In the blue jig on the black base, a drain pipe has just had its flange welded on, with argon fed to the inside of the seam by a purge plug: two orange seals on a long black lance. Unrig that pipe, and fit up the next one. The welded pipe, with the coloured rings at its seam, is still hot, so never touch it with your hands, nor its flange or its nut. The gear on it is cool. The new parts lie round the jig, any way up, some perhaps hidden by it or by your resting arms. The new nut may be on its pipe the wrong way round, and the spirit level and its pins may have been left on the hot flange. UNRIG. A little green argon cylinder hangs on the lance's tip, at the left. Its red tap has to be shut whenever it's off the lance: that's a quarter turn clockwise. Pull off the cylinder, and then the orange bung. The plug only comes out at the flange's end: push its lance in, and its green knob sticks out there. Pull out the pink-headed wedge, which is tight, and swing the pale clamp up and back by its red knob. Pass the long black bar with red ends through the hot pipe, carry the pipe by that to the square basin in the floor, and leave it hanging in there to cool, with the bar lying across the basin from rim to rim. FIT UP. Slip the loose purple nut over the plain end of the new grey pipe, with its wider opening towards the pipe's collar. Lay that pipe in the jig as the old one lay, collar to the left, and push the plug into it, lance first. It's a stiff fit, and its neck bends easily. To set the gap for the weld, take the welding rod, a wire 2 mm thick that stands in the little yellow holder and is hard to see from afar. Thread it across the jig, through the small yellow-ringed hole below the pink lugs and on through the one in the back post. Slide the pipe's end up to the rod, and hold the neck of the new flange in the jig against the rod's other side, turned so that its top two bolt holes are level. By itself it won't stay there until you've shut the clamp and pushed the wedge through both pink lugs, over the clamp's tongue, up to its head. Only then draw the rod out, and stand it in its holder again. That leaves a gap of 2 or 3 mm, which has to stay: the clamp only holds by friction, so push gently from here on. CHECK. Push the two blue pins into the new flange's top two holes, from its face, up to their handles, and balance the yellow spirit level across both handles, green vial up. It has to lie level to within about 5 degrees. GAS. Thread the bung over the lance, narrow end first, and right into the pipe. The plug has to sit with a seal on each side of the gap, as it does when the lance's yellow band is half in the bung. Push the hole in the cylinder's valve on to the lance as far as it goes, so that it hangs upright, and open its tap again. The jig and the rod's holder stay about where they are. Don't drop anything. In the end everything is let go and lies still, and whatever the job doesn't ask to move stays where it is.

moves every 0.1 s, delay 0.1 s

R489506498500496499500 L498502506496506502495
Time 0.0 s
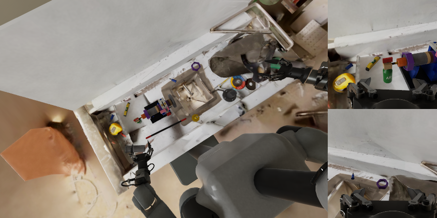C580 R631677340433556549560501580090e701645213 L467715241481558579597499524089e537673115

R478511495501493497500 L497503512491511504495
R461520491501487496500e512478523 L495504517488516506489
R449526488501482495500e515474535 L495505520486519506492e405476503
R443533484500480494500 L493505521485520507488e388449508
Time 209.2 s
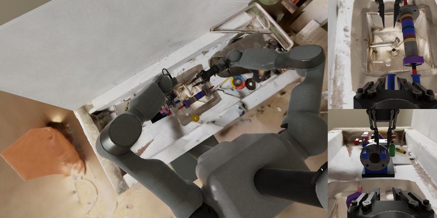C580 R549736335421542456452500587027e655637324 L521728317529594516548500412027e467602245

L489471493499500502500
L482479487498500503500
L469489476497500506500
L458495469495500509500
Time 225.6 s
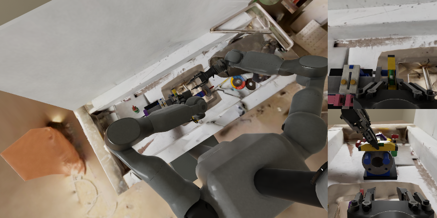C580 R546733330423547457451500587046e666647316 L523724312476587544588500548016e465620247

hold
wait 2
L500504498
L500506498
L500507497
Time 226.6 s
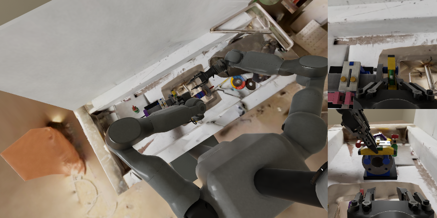C580 R546733330423547457451500587046e666647316 L523728311476587543588500548016e465622248

L500503499
L500503500
L500502500500500500514
hold
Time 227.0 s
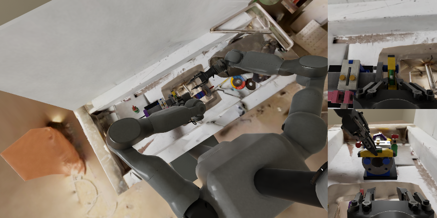C580 R546733330423547457451500587046e666647316 L523729311476587543588500548016e465624247

hold
L500500500500500500494
L500500500500500500491
L500500500500500500493
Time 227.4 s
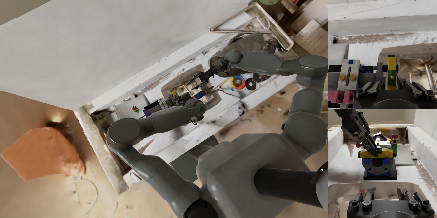C580 R546733330423547457451500587046e666647316 L523729311476587543588500548024e465624247

hold
hold
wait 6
L500500500500500500505
L500500500500500500505
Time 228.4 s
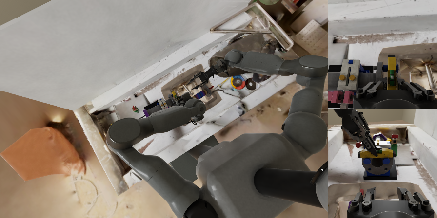C580 R546733330423547457451500587046e666647316 L523729311476587543588500548020e465624247

hold
hold
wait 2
L501495498
L502490495
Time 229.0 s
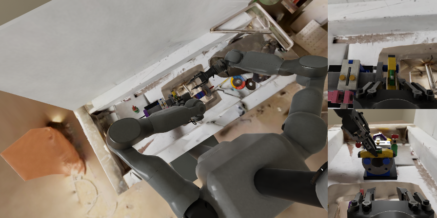C580 R546733330423547457451500587046e666647316 L523729311476587543588500548024e465624247

L504484493
L506481492
L507475488
L507470485500502500500
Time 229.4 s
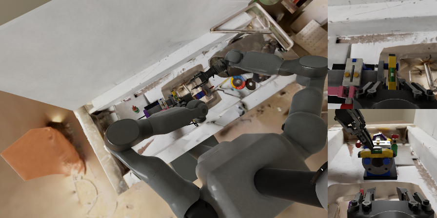C580 R546733330423547457451500587046e666647316 L524723307476587543587501549024e464620246

L497474482499508500500
L486481480498512501500
L471486473496517501500
L464488467494522502500
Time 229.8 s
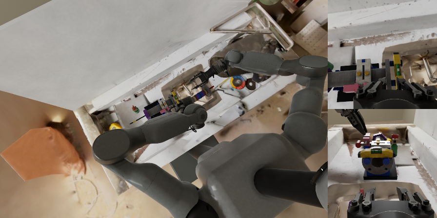C580 R546733330423547457451500587046e666647316 L521714300481588544593502536024e458613235

L457494466494523502500
L459500467494524502500
L455507467493522502508
L455510468493523502508
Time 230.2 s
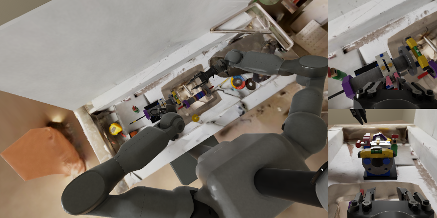C580 R546733330423547457451500587046e666647316 L504713287494591540600506501025e447607207

L462509475495517502510e498491455
L471506482496511502506e504479477
L475504485496511502500
L474505485496511501500
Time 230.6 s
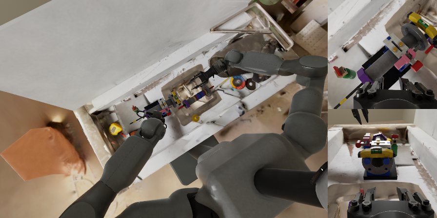C580 R546733330423547457451500587046e666647316 L491716278502594534596508474035e446603189

L473505485497511501505e507480489
L473505485497511502505
L474505485497511502500
L475505485497511501500e508479500
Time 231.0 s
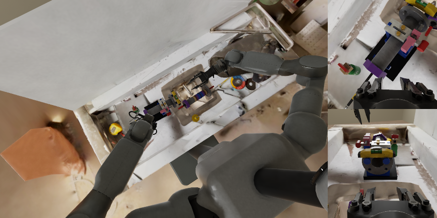C580 R546733330423547457451500587046e666647316 L482719271506596529590507457039e448596185

L465508480495516502505e512471505
L454510472494521504505
L449515470494522503506
L450519471493522503500e503492512
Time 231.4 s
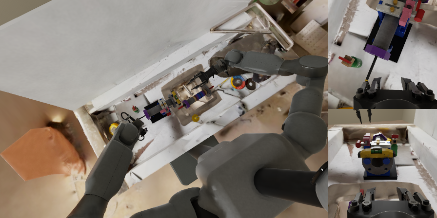C580 R546733330423547457451500587046e666647316 L471722264510597522577506437043e451589185

L452531475494518503505e498504521
L458542478495515502500
L467550482495511501500
L473552488497508501500
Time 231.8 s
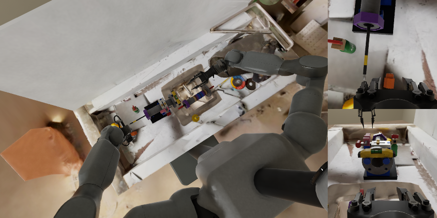C580 R546733330423547457451500587046e666647316 L451736253513599509553501415049e450592193

L481542494499505501500e491530517
L486532496499503501500
L492515501
L497505501
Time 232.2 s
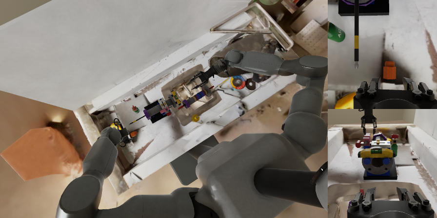C580 R546733330423547457451500587046e666647316 L444752249512599506547499412049e447602200

L499500503
L500500503
L500499503
L501499502
L501500502
L500500502
L500500502
L501500502
L501500502
L500500502
L500500502
L502510504
L504521505
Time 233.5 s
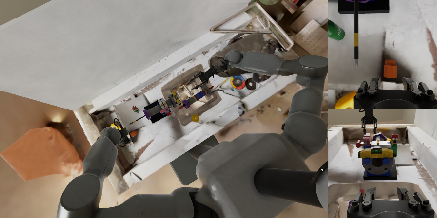C580 R546733330423547457451500587046e666647316 L444753249512599506547500412049e447603201

L505527504
L504527505
L503519504500501500500
L502511503
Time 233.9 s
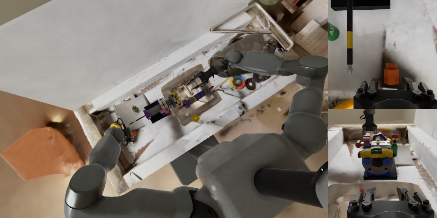C580 R546733330423547457451500587046e666647316 L445763250512599506547499412049e446610206

L500505503501500500460
L500501503501500500460
L500500503501500500462
L500500502500500500470
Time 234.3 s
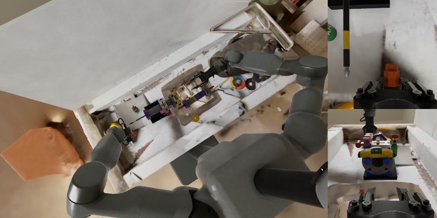C580 R546733330423547457451500587046e666647316 L446765251512599506546499411032e446611208

L500500502500500500470
L501500502500500500470
L498490501
L495479499
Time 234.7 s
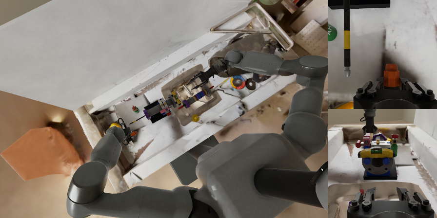C580 R546733330423547457451500587046e666647316 L445764251512599505546499411032e446610207

L488465498501499501490
L485458496501498500490e501475468
L484460500500498500490e502479471
L484465503500498501490
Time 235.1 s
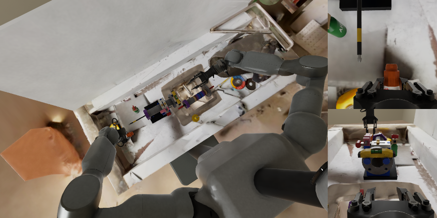C580 R546733330423547457451500587046e666647316 L441750249512599505548499412032e446603200

L484475513
L483483520
L484490524
L485494525
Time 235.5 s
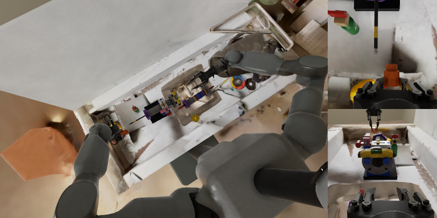C580 R546733330423547457451500587046e666647316 L434741254512599505549499413032e447599198

L494498517
L500498513
L505500507
L505500506
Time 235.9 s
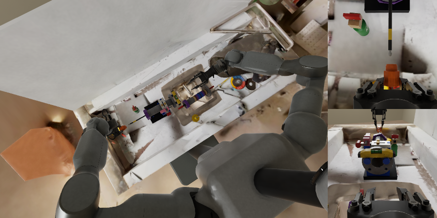C580 R546733330423547457451500587046e666647316 L432740260511599505549499413032e448600202

L503500504
L503500503
L502500502
L501500502
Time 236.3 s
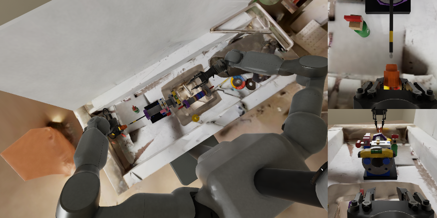C580 R546733330423547457451500587046e666647316 L433740261511599505549499413032e448600203

L501500502
L501500502
L501500502
L501500502
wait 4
L503500501500499499490
L505501502
L505501502
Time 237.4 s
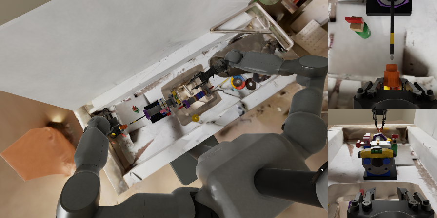C580 R546733330423547457451500587046e666647316 L434740262512599506550499413032e448600203

L505501502501500499490
L505501503
L506501502
L506500503
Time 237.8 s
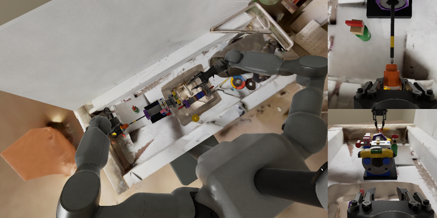C580 R546733330423547457451500587046e666647316 L435741263512599507550500413032e448600203

L507499504
L512499506
L515500508
L519500510
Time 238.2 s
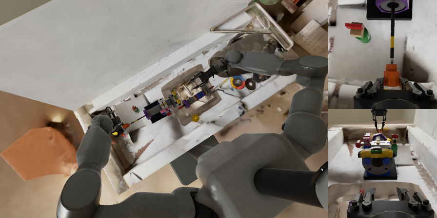C580 R546733330423547457451500587046e666647316 L438741264512599507550500414032e448600205

L520500511
L525500513
L528500515
L530499515
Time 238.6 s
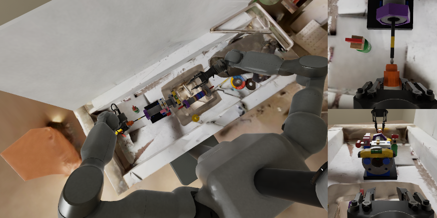C580 R546733330423547457451500587046e666647316 L444741268512599507550500414032e449599207

L528500514
L527500514
L527500514500502500490
L523500512e501505508
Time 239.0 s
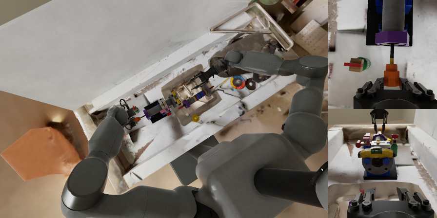C580 R546733330423547457451500587046e666647316 L456741275512599507550500413032e450599213

L520500510e500506506
L514500507
L509500505
L503501502
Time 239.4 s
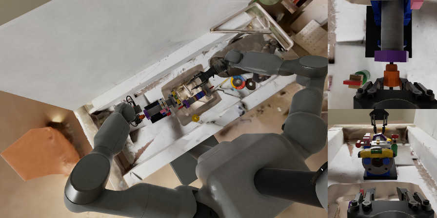C580 R546733330423547457451500587046e666647316 L463741279512599507549500413032e451600216

L502500500
hold
hold
hold
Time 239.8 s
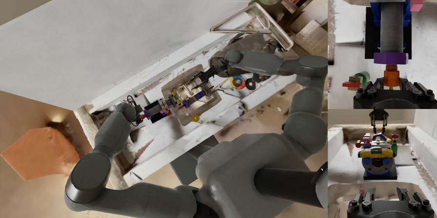C580 R546733330423547457451500587046e666647316 L464741279512599507549500413032e451600216

hold
L501500502500500500508
L503500503
L504500503
L504500502
L505501502
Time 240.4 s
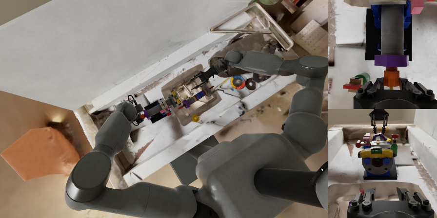C580 R546733330423547457451500587046e666647316 L465741279512599507549500413032e451600217

L505501503
L503500502
hold
hold
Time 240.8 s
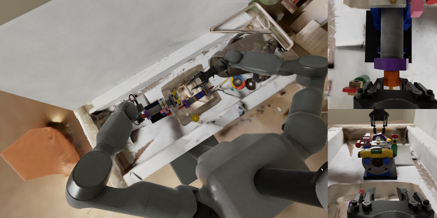C580 R546733330423547457451500587046e666647316 L467741280512599506549500413032e452600218

hold
L502500502
L503500502
L504500503
L504500503
L503500502
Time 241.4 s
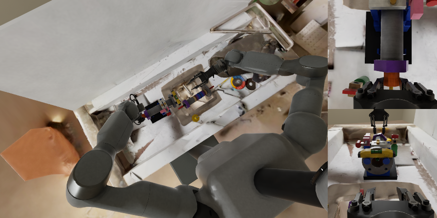C580 R546733330423547457451500587046e666647316 L468741281512599506549499413032e452600218

L501500502
L501500501
hold
L501500501500500500517
L500500501500500500517
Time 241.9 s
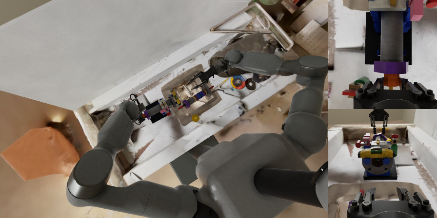C580 R546733330423547457451500587046e666647316 L468741281512599506549500413032e452600219

L500501500500500500512
hold
L498488498
L496476497
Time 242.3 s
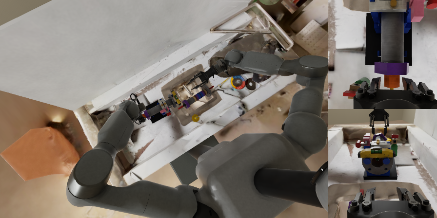C580 R546733330423547457451500587046e666647316 L468740281513599507549500413047e452600218

L494469498500497500500
L493470497500495500500
L493481500501488500500
L492492503502482500500
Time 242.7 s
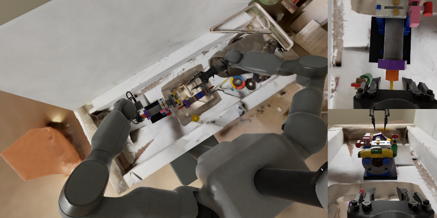C580 R546733330423547457451500587046e666647316 L466728281512599508554500416047e452594212

L492498505502478499496
L492499507502475499500
L491501507502474499494
L491502507502475499500e499501499
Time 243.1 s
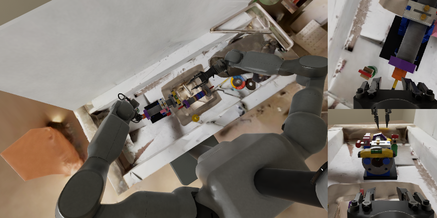C580 R546733330423547457451500587046e666647316 L463727284509599515580502439044e450596207

L492502507502475499495e502497502
L489501506501474500500
L489501505501474500495
L492502506502475500500e500500501
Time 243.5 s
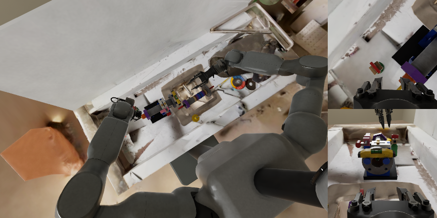C580 R546733330423547457451500587046e666647316 L459727287503598520597502475039e449597206

L492502507502475499495e503494507
L490501505502475500500
L488501506502474500495
L492502506502475499500e506492512
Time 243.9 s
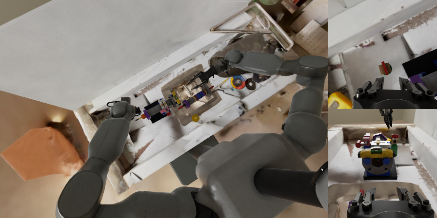C580 R546733330423547457451500587046e666647316 L456727290497597523600502508034e449597206

L493502506502479500495e508489516
L489500504501482501500
L493501501500490500500
L496501500
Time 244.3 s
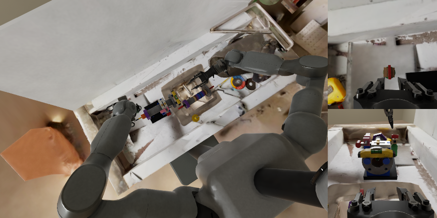C580 R546733330423547457451500587046e666647316 L453728292490597523591499541029e451595210

hold
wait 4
L499511503
L497522506
L497528507
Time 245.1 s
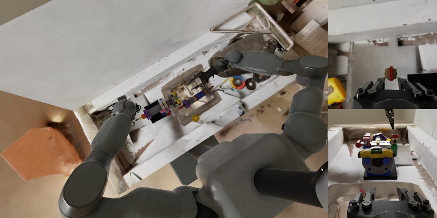C580 R546733330423547457451500587046e666647316 L452731293490597523591500542029e451597212

L496527508
L498519506e503508517
L499511504e504502513
L498505501500499501472
